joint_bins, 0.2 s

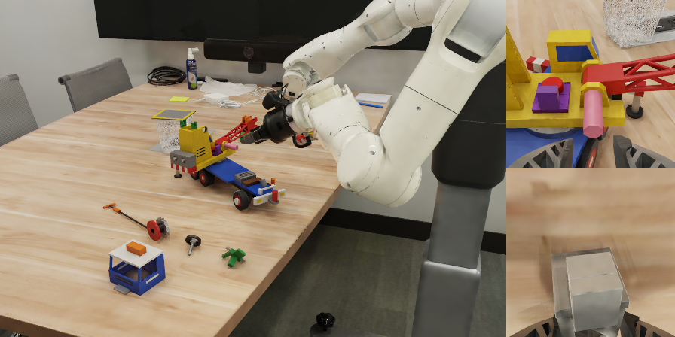R joints -16 -46 -25 -42 -11 11 44, 525 -560 20, 23 -52 -82, 97 16 17, 24. L joints 64 -76 -29 -98 -53 27 56, 488 -70 114, 84 -22 -50, -25 -97 -1, 22. Camera 47 1043 529, 33 -86 -38, -93 -36 -1

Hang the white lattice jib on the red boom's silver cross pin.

146 148 125 91 120 139 141 35 128 128 128 128 128 128 128 59
